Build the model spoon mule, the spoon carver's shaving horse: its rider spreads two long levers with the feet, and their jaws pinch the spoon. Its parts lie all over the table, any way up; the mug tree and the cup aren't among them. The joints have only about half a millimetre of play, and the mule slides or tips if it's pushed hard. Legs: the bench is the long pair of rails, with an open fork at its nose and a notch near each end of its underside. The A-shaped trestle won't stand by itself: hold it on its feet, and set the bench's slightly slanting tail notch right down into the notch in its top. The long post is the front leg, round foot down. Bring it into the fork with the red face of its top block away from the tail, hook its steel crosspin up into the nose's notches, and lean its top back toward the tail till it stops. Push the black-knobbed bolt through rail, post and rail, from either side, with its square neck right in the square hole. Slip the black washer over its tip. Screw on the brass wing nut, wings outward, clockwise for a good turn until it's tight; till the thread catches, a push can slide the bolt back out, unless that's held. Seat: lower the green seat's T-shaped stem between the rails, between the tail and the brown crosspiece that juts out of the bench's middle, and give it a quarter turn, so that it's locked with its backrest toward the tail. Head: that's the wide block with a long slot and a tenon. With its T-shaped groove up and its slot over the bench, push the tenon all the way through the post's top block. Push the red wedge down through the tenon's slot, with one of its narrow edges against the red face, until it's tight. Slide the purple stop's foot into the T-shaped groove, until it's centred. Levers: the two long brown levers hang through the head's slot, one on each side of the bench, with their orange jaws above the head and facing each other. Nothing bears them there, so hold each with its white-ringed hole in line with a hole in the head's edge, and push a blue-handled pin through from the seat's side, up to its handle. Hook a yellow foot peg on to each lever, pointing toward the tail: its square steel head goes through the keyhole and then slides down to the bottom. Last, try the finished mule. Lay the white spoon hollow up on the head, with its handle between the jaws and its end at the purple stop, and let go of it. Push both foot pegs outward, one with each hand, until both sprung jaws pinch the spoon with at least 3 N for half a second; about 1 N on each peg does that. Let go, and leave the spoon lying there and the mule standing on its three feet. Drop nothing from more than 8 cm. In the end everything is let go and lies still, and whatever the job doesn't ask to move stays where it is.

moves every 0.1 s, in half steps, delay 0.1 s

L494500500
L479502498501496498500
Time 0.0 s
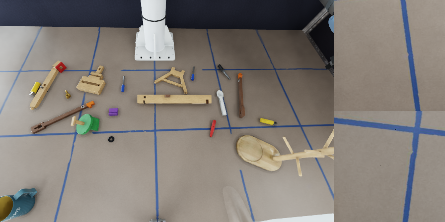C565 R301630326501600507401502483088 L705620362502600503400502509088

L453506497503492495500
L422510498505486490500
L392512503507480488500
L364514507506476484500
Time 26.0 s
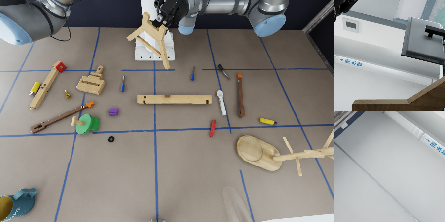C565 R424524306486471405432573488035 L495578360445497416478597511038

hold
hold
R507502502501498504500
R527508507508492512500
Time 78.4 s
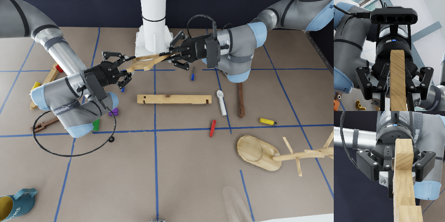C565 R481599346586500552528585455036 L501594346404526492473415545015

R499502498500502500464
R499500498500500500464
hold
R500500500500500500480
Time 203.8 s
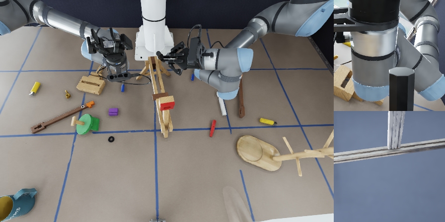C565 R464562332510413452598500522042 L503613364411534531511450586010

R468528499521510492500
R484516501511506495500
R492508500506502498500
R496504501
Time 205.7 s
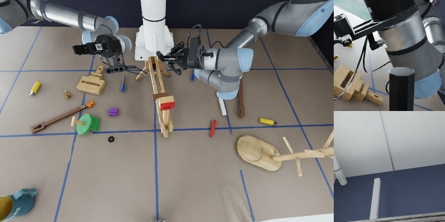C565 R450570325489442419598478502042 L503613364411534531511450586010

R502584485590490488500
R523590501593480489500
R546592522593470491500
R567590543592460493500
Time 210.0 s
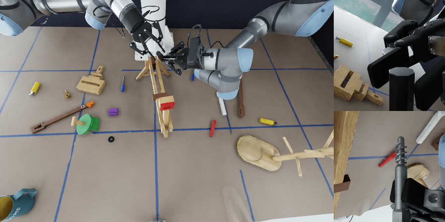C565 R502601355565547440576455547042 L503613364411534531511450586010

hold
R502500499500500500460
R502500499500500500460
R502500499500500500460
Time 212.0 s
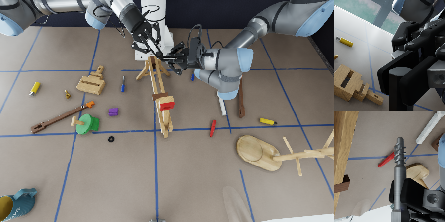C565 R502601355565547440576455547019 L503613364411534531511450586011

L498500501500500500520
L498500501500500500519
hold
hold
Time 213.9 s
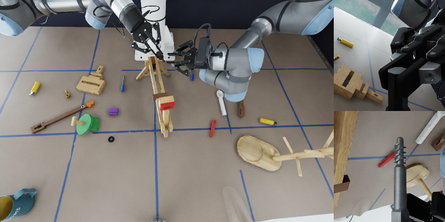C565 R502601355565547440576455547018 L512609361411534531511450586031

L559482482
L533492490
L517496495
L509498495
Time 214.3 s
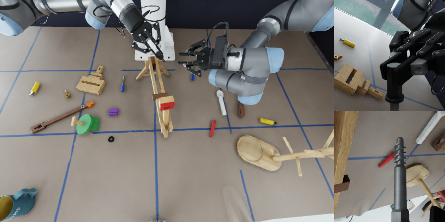C565 R502601355565547440576455547018 L521606358411534531511450586031

L505500496
hold
hold
hold
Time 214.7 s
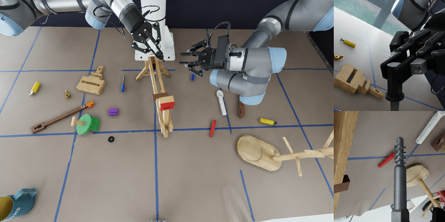C565 R502601355565547440576455547018 L522606357411534531511450586031

hold
L497502497
L490506486499496498500
L483510470498492494500
L473518450497488488500
L464526429495484483500
L461536409493480477500
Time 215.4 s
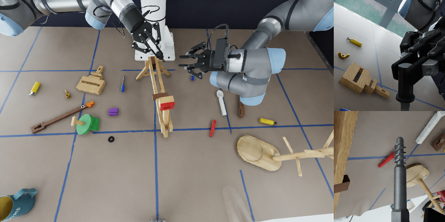C565 R502601355565547440576455547018 L520607354411536528507450586031

L460546393491476471500
L463558382490474465500
L471568373489474462500
L480578370487476458500
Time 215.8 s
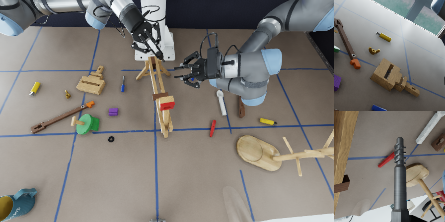C565 R502601355565547440576455547018 L516613342414547519493452588031

L493584373489478455500
L505588377489480455500
L516590387491482455500
L526586398493486454500
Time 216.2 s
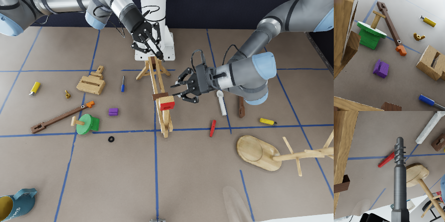C565 R502601355565547440576455547018 L515623327422563508476459588031

L532580411494488458500
L533570428497492461500
L531556443497494470500
L523540460499496477500
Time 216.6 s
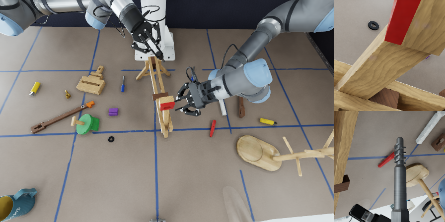C565 R502601355565547440576455547018 L518633316435576502465467588031

L515524475500498485500
L508512485500500492500
L502504491
L498500494
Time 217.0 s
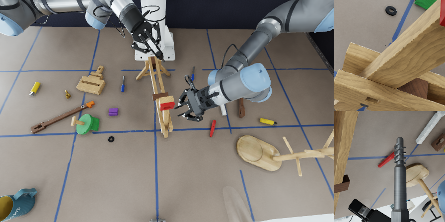C565 R502601355565547440576455547018 L521637312441580502461470587031

L497498497
L498498499
L498498499
hold
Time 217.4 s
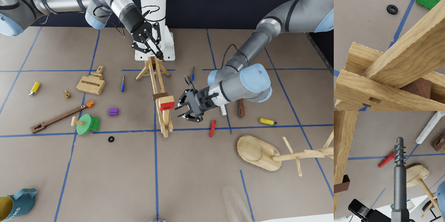C565 R502601355565547440576455547018 L521637312441581502461470587031

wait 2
R494504493504502499490
R479510479509506495490
R455520455518514490490
R426532428527522486490
R398542403535532479490
R372548384543540475490
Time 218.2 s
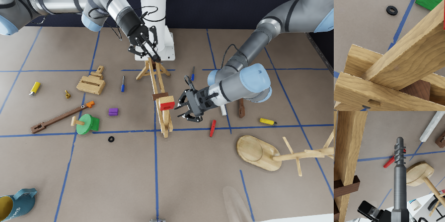C565 R498603350563549440577450540018 L521637312441581502462470587031

R350550374548546471490
R336546371551550468490
R332542379551552468490
R340534391547550469490
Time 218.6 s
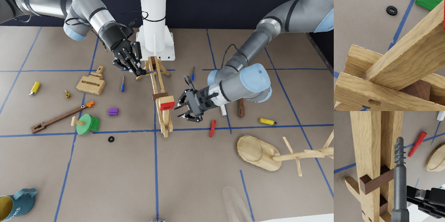C565 R481609336559554439575436515018 L521637312441581502462470587031

R359528411540544473490
R390520433529534479490
R427512457519522486490
R457506473510512493490
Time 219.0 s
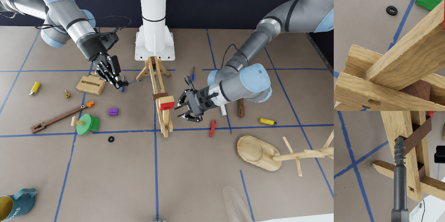C565 R464612325554558439568427490018 L521637312441581502462470587031

R477504486505506496490
R488502493
R494502495
R497500497
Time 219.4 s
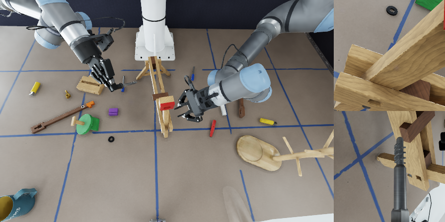C565 R460613322553559439565426485018 L521637312441581502462470587031

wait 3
R503506495501502498490
R508520483507510494490
R517540466515520487490
R527562444525530480490
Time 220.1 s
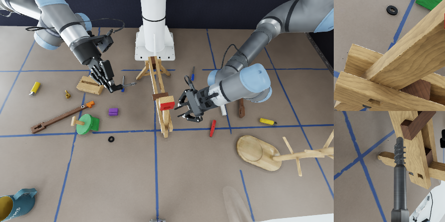C565 R460614321552559438564425483018 L521637312441581502462470587031

R537582422534542475490
R544596403541552469490
R549604391544558466490
R550604387544562464490
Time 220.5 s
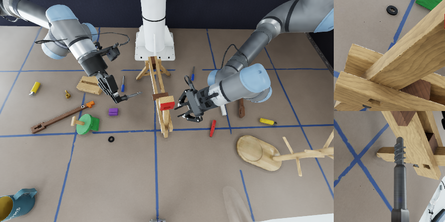C565 R464623313548562438553423464018 L521637312441581502462470587031

R550596387542562465490
R544584395538558466490
R538568411533552469490
R528548433525540478490
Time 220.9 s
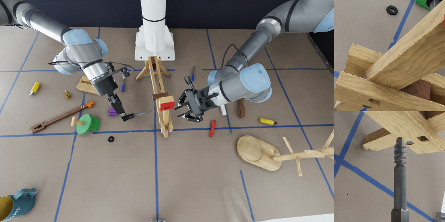C565 R469635299542566438529426440018 L521637312441581502462470587031

R520530456516526485490
R511518474508516491490
R507508488503508497490
R505504494
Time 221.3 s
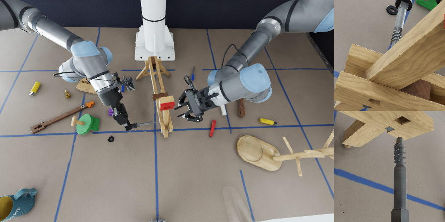C565 R472640293539568438515429431018 L521637312441581502462470587031

R503500497
hold
hold
hold
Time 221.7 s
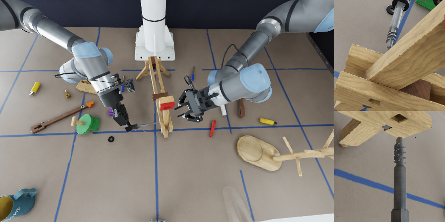C565 R472640292538568438514429431018 L521637312441581502462470587031

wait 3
R505500503 L496502499500500500469
R509500503 L494504500500500500469
R513500502 L489506499500500500469
R516500504 L485506498
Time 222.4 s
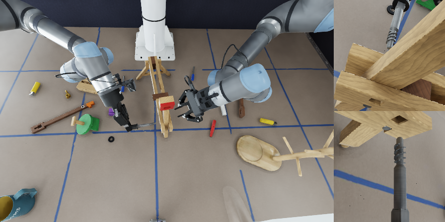C565 R473640293538568438514429431018 L521637311441581501461470587027

R511502503 L484506501500500500477
R509502502 L484506501500500500493
R504502501 L484506503
L484508503
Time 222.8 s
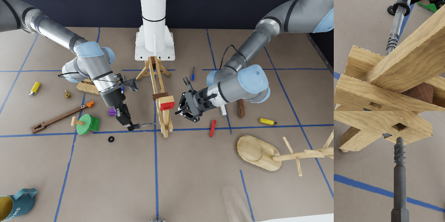C565 R474640293538568438514429431018 L520638311441581501461470587000

L486506502
L486506502
L486506502
L486506502
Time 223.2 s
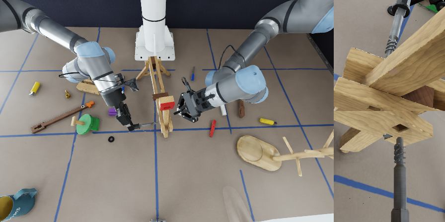C565 R475640293538568438514429431018 L519639311441581501461471587000

L486506502
L488504502
L488504502
L488504502
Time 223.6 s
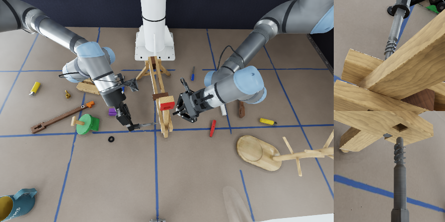C565 R475640293538568438514429431018 L518639311441581501461471587000

L488504502
L488504502
L488504502
L488504502
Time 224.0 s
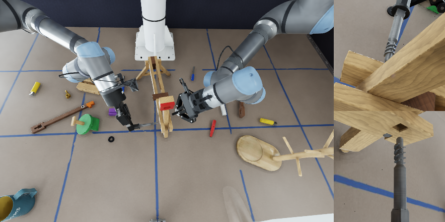C565 R475640293538568438514429431018 L517640311441581501461471587000

L488506502
L488504503
L490504503
L492502502
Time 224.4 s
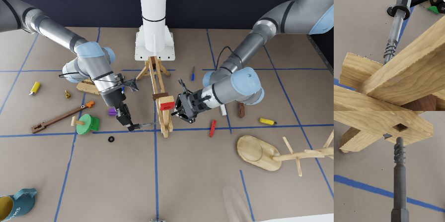C565 R475640293538568438514429431018 L516640311441581501461471587000

L492502502
L494500502
L495500504
L495500504
L497500503
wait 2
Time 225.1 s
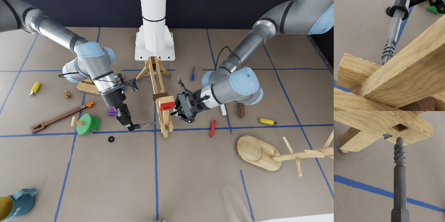C565 R475640293538568438514429431018 L515641311441581501461470587000

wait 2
R504498501
R509498502
R513498502
R518498503
R520500504
R520502504
R518504505
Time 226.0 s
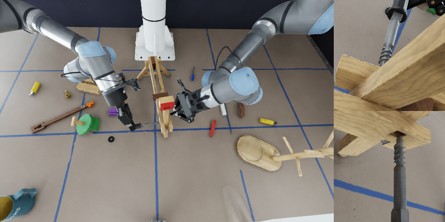C565 R476639293538568438514429431018 L515641311441581501461470587000

R518504505
R516504504
R514502504
R513502502
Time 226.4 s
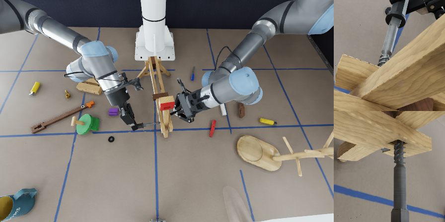C565 R478640294538568438514429431018 L515641311441581501461470587000

R511502501
R509502502
R507500502
R505500503
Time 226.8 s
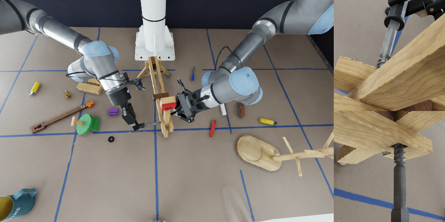C565 R480639294538568438514429431018 L515641311441581501461470587000

R506500505
R504502505
R504502505
R506504505
R505506503
R504504501
R506504500
R506502498
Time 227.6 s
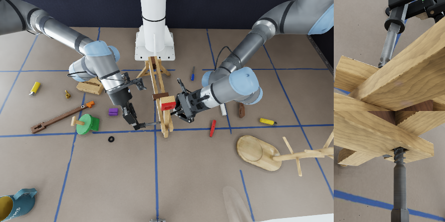C565 R480640294538568438514429431018 L515641311441581501461470587000

R506500498
R508500500
R511500501
R509500503
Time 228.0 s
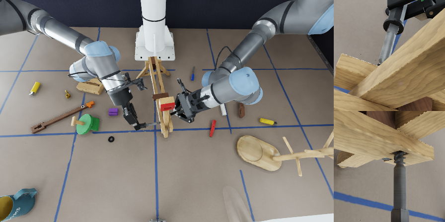C565 R481640294538568438514429431018 L515641311441581501461470587000

R511500503
R512502505
R512502505
R512502505
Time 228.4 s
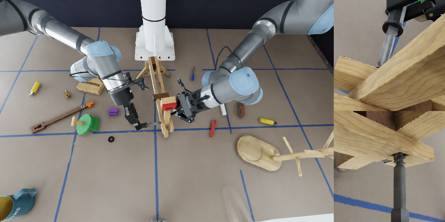C565 R482640294538568438514429431018 L515641311441581501461470587000

R511502503
R509502503
R509502503
R509502503
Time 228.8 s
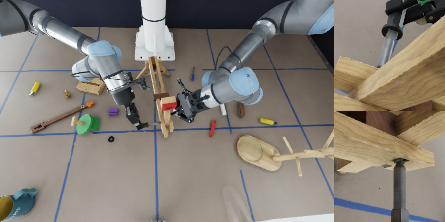C565 R483640294538568438514429431018 L515641311441581501461470587000

R509502503
R509502503
R509502503
R507502502
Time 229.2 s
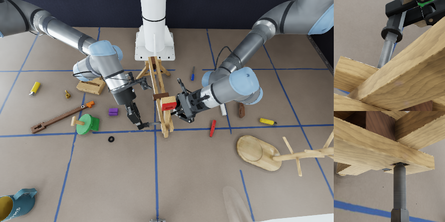C565 R484640295538568438514429431018 L515641311441581501461470587000

R507502502
R507502502
R507502504
R507502502
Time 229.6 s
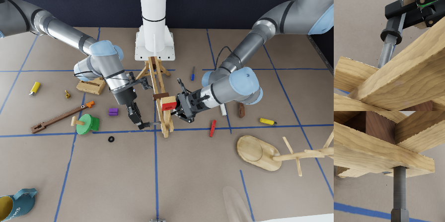C565 R485640295538568438514429431018 L515641311441581501461470587000

R505502503
R504502501
hold
hold
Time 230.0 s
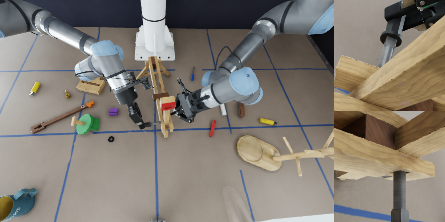C565 R486640295538568438514429431018 L515641311441581501461470587000

hold
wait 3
R505500503
R511500503
R518500503
